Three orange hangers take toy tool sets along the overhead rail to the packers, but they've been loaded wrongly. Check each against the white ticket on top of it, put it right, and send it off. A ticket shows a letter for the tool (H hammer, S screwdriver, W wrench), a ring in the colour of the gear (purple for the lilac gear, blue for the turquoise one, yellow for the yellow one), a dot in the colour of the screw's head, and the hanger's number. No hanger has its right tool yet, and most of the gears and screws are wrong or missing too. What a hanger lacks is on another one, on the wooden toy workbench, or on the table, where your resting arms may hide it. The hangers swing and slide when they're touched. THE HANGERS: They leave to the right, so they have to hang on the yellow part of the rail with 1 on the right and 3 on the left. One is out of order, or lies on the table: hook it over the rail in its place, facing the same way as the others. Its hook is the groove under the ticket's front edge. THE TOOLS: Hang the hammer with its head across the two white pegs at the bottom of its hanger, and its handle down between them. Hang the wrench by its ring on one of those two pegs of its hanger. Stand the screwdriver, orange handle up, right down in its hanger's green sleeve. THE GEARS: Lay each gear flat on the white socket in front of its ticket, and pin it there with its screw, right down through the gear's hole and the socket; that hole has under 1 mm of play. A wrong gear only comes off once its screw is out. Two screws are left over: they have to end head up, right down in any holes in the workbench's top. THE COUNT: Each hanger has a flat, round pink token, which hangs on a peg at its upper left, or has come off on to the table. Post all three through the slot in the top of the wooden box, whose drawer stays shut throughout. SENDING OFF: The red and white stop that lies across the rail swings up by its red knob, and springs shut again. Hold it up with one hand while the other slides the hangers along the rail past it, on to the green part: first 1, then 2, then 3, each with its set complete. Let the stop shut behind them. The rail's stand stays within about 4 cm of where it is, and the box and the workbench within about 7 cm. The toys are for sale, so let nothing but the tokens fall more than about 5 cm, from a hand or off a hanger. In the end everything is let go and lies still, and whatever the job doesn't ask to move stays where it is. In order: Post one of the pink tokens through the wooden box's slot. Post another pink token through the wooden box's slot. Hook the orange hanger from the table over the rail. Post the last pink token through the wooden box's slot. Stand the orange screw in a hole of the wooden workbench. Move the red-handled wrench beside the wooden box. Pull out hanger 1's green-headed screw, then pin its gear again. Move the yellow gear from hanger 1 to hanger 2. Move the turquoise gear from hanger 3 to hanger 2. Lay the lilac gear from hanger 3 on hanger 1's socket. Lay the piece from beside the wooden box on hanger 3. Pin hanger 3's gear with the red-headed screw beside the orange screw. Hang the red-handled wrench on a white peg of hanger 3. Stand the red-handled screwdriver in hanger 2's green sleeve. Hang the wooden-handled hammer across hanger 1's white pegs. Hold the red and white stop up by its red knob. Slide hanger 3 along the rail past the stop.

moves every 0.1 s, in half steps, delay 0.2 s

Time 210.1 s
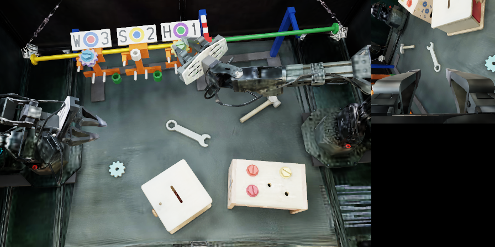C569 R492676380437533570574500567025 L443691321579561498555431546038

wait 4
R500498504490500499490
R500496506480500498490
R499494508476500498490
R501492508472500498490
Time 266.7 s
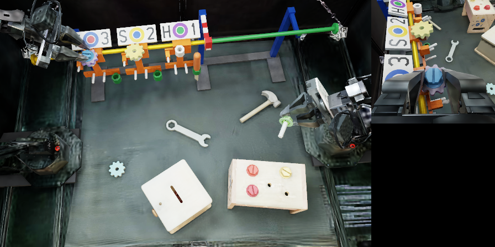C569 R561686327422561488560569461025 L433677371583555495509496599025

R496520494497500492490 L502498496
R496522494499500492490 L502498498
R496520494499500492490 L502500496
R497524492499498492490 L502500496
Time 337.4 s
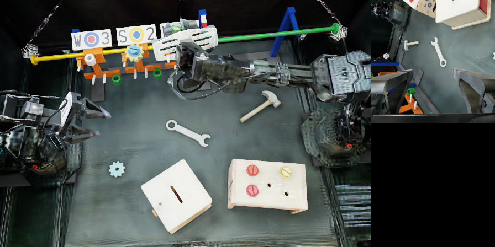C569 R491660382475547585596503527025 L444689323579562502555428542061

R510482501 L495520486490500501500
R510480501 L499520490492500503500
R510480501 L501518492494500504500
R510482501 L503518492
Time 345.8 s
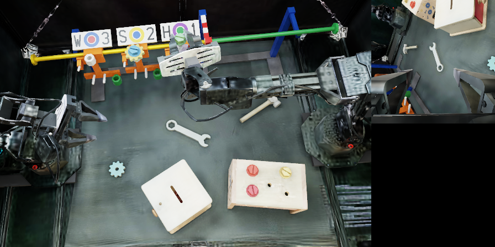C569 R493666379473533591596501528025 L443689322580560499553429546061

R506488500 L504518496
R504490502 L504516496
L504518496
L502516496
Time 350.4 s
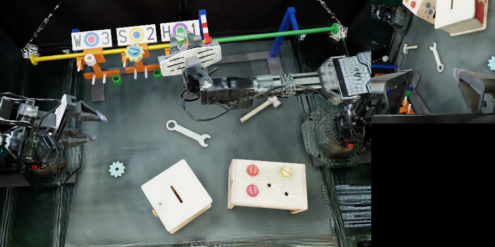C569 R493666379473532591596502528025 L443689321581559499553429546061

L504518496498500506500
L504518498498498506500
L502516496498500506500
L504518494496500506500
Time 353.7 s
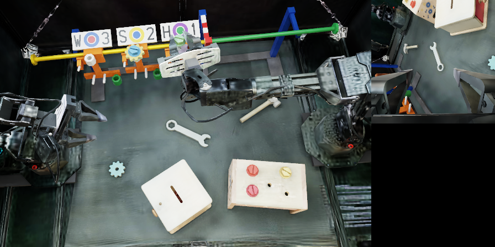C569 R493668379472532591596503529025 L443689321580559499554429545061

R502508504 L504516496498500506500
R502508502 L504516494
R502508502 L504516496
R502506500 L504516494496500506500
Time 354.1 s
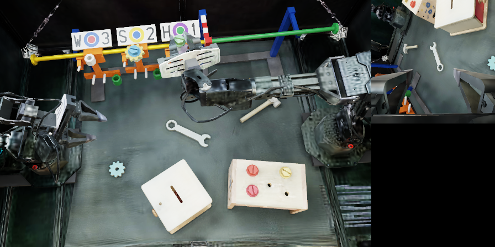C569 R493668379472532591596502529025 L443689322580559499553429546061

R502506502 L502518494496500506500
R502506502 L504518496
R502506502 L504516496
R500506500 L504516496
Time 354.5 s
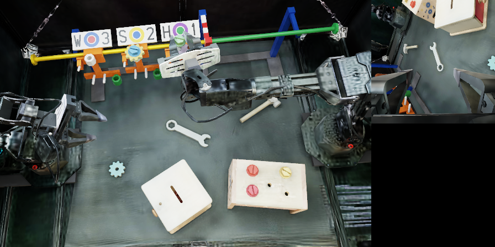C569 R493668379472532591596502529025 L443689321580559499553429546061

R502506502 L504516498
R500506502 L504516496
R502506500 L504518496498500506500
R500504500 L504516496
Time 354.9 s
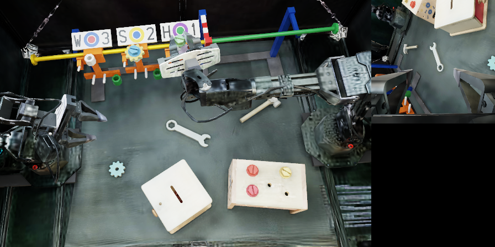C569 R493668379472532591596502528025 L443689322580559499553429546061

R500506500 L504516496
R500504500 L504516494496500506500
R500504500 L504516494496500506500
R500504500 L504516494
R500504500 L504518496
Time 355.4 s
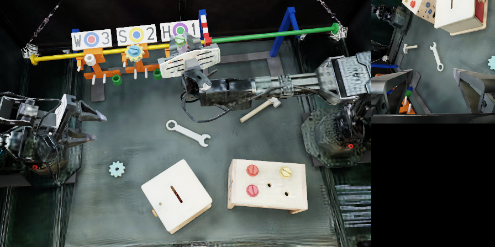C569 R493668379472532591596502528025 L443689322580559499553429546061

R500504500 L504516496
R500504500 L504516496
R502506502 L504516496
L504516498
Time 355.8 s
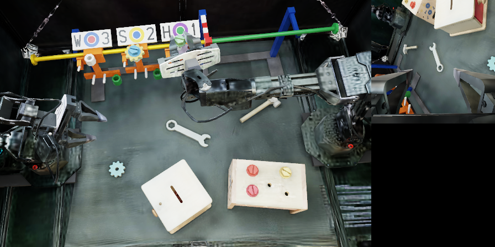C569 R493668379472532591596502528025 L443689321580559498553429546061

L504518496
L504516496
L504516496
R500506500 L504516496
R500510502 L504516496
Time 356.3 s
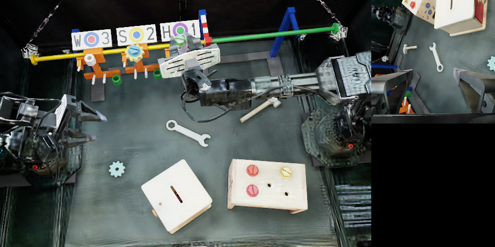C569 R493669380473532591596502528025 L443689321580559499553429546061

R500506502 L504516496
R500506502 L504516496
L504516496
L504516496
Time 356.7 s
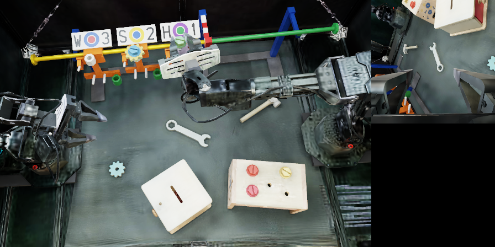C569 R493670380473532591596502528025 L443689321580559499553429546061

L502514498
L502512498
L502506500
L502506500
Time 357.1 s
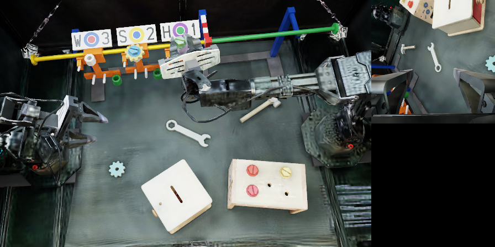C569 R493670380472532591596502528025 L443691321579561498555431547061

hold
hold
hold
hold
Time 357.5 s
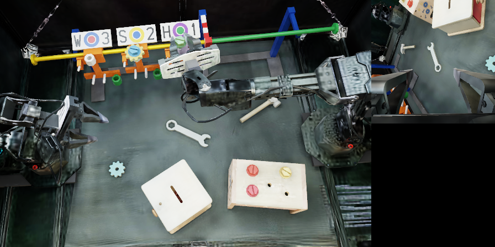C569 R493670380473532591596502528025 L443691321579561498555430546061

hold
hold
hold
hold
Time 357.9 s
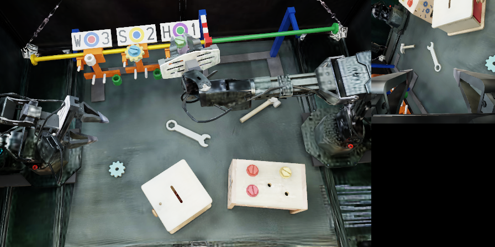C569 R493670380472532591596502529025 L443691321579561498555431547061

R500506500
R500512502
R500516500
R500516502
R500516504
R500518504
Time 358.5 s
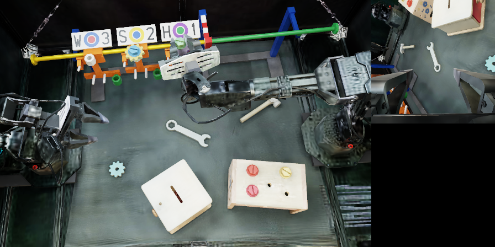C569 R493672380473532591596502528025 L443691321579561498555431547061

R502512502
R500504500
hold
hold
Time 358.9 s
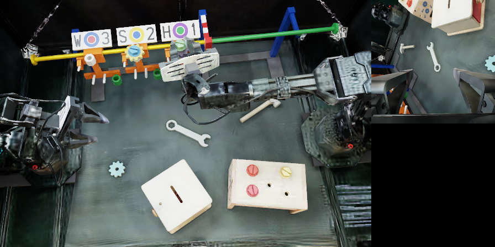C569 R493674380473532591596502528025 L443691321579561498555431547061

hold
R500500500500500500514
R502498500500500500513
R500500500500500500511
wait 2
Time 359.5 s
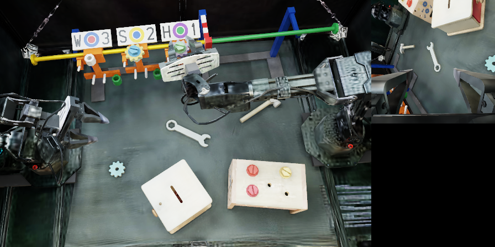C569 R493674380473532591596501528037 L443691321579561498555431547061

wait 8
R505486482 L522518502488494497500
R511472465 L546538503474486494500
R511468465 L543536509476486494500
R505466466 L543538509475484492500
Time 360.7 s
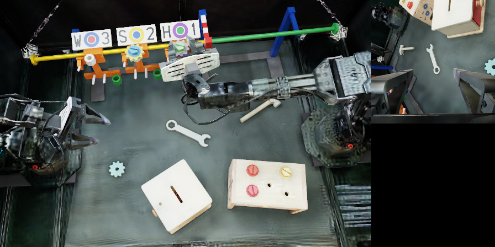C569 R494675380474532591596500527037 L447694320580560496552433553061

R504468474 L546544507469480488500
R510466475498500506500 L547554510467476483500
R513464465493498508500 L545558515467472483500
R529472458479496514500 L538564523471466484500
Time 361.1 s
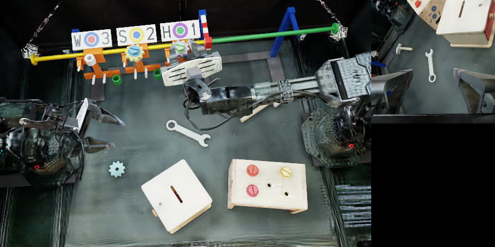C569 R495673376475532591596500527037 L455701321585553494541441570061

R542480451466494520500 L534570525473464486500
R550496452460494521500 L527566518477466484500
R552508452458494521500 L523560514477468484500
R554516450458494521500 L517550507477468484500
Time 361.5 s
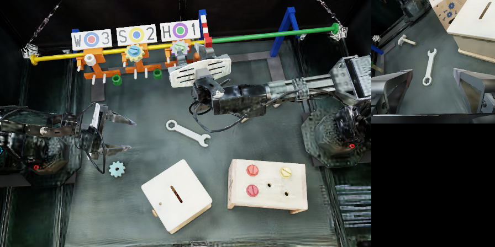C569 R501670370470544585595513527037 L461712324590544504519452586061

R558518450458496519500 L516540501477468484500
R560518446456494519500 L510532499477466488500
R562522445456494519500 L504528500477464490500
R562522445456496519500 L496530502480460495500
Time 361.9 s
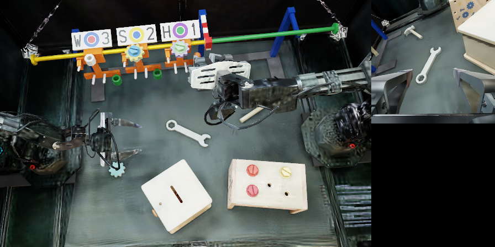C569 R511672363462559571592531523037 L465720325591538517497466594061

R562524445456496519500 L492526501482458497500
R560526442456496519500 L488520497484456497500
R558526444456496519500 L484520497486456497500
R559528442456496519500 L479520490490456499500
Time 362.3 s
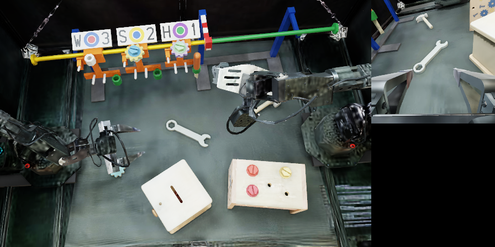C569 R523675355454570554587547514037 L464726325585539535472477593061

R557528442456496519500 L477516484490456497500
R557530440455498517500 L474514478492454497500
R557530440455498517500 L472510474492454495500
R557530440455498517500 L468508472492454493500
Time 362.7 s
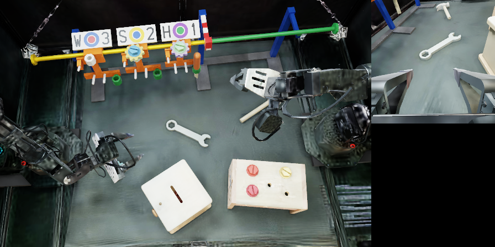C569 R534679347444575535580559502037 L460730323573541555447483583061

R557530440455498517500 L468508470490456493500
R557532442455500517500 L468506470492456493500
R557532442455500515500 L468506472492456493500
R557532442455498515500 L468506472493456491500
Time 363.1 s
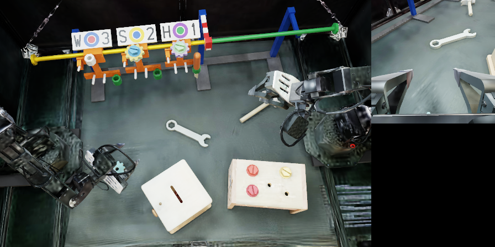C569 R545682339435574516573567485037 L454732318557541572425489565061

R555532442455498515500 L466506473493456491500
R554530444455498517500 L466506471492456493500
R550526446455498515500 L466506473492456495500
R533522458469496508500 L477502482494472498500
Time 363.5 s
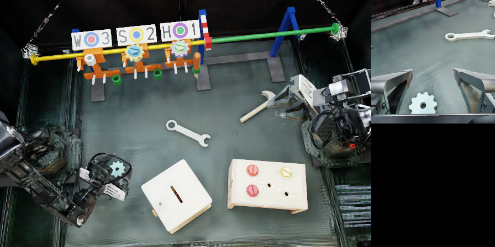C569 R556686331426567498564569468037 L448734313537541583409495542061

R514516475484498503500 L477506480496470498500
R501510482492498497500 L474508478494466498500
R497508488494498498500 L479504482496474498500
R497508490496498496500 L488510493496484500500
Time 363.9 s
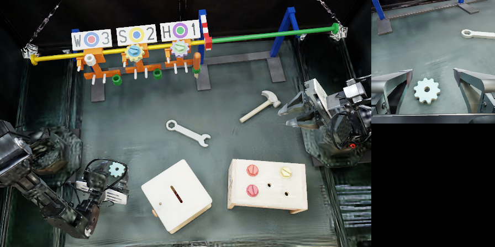C569 R561687327423562489561569460037 L443736309519543588403498522061

R497510492 L496514498498490500500
R495508492 L498516502498490498500
R495508492 L500514504496492498500
R495508492494498496500 L500512504496492500500
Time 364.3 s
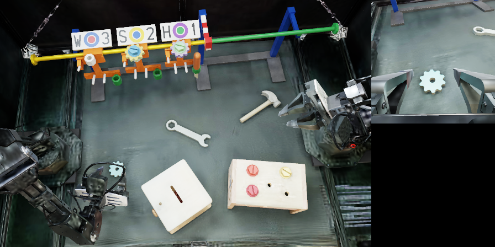C569 R561687327423562489561569461037 L440739308512543590401498514061

R495510490496498496500 L502512504496494500500
R494510494494500496500 L502512504496494498500
R495508490 L502510504496494498500
R495510492 L504504504
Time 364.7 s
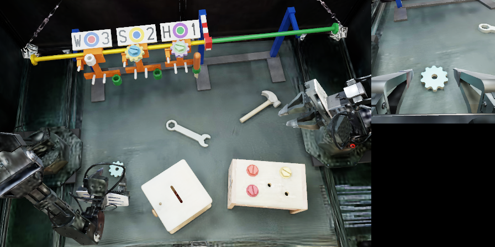C569 R561687327423562489561569461037 L439742308509544590401498511061

R497510492 L504498502
R495508492 L506496502
R497510492 L506496502
R497510492 L506496502
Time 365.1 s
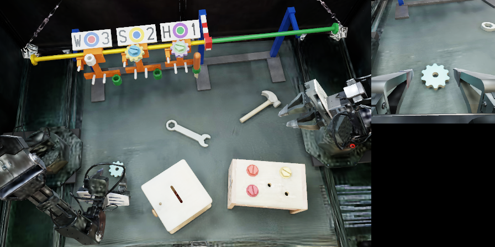C569 R561687327423562488561569461037 L439743308507544590400498509061

R494508494 L506496502
R497510492 L506494502
R495510492 L506494502
R495508492 L504494500
R494508494 L504494500
R495508492 L504494500
R495508492 L504494500
R495508492 L504494500
R495508492 L504494500
R495508492 L502494500
R495510492
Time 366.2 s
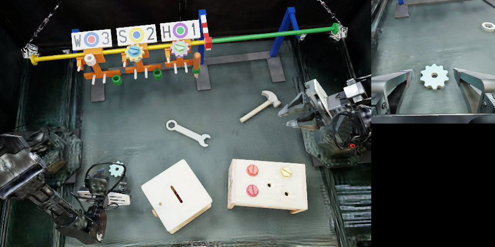C569 R561687327423562488561569461037 L440743308507544589400498509061

R495508492 L502496500
R495508492 L502496500
R495508492 L502496500
R495508492 L502496500
R497510492 L502496500
R496510494
R498508496
R496506496
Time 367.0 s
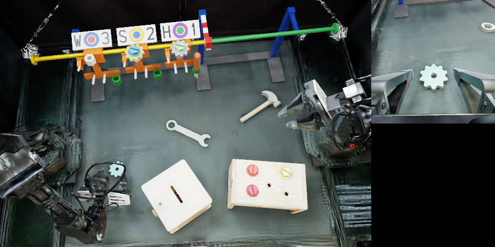C569 R560688326423563487562568460037 L440743308507545589400499509061

R496504496
R496504498
R498504498
R498504498
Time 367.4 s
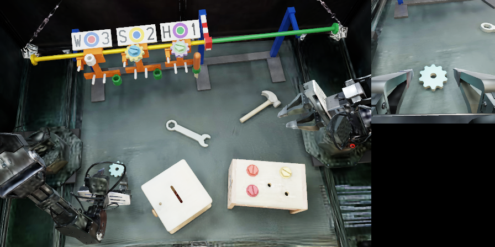C569 R560688326423563487562568460037 L440743308508545589400499509061

R498504496
R498506498
R498504498
R498504496
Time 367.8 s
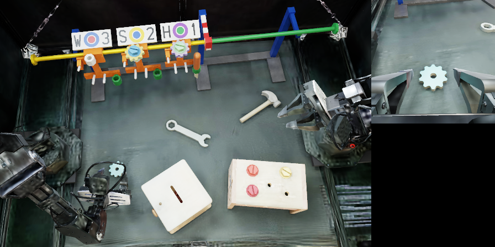C569 R560688326423563487562568460037 L440743308508545589400499509061

R498504498
R498504496
R498504496
R498504496 L500510506
R498504496 L501516512502500498500
R498504496 L501520516
R498506498 L501516512
R498506498 L499516510
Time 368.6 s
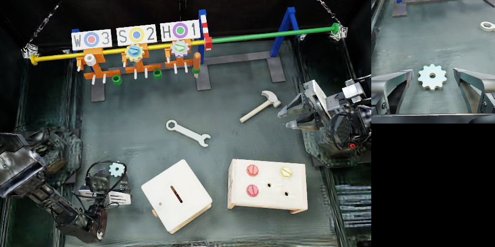C569 R560688326423563487562568460037 L441744309508545589400500509061

R498504496 L497518512
R498504498 L499518512504498500500
R498504498 L499518514
R498504496 L497518514504498498500
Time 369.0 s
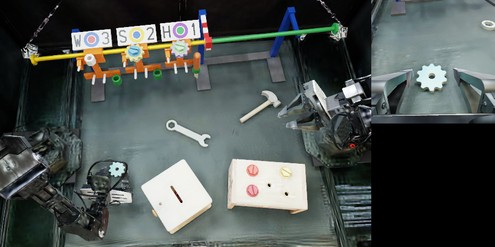C569 R560688326423563487562567460037 L441746310508545589400500509061

R498504498 L497512510
R498506498 L495508508
R498504496 L498506506
R498504496 L496506506
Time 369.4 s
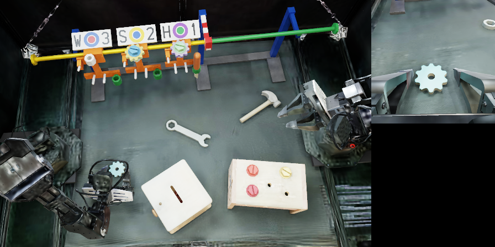C569 R560688326423563487562567460037 L441748311508544589400500509061

R498506498 L496506506
R498504496 L496504504
R498504496 L496504504
R498504496 L496504506
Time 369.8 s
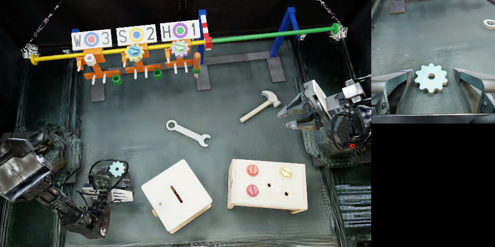C569 R560688326423563487562567460037 L441748312508544589400500509061

R498504496 L496504506
R498504496 L496504504
R498504496 L496504504
R498504496 L496506504
R498504496 L496504504
R498506496 L496504504
R498504496 L496504504
R498504496 L496504506
R498504496 L498504504
R498504498 L496504504
R498504496 L496504506
R498502496 L496504504
R498504496 L496504504
R498504496 L496504504
R498504496 L496504504
R498504496 L498504504
R498504496 L496504504
R498504496 L496510506
R498504496 L496516506
R498504498 L496516506
R498504498 L498516506
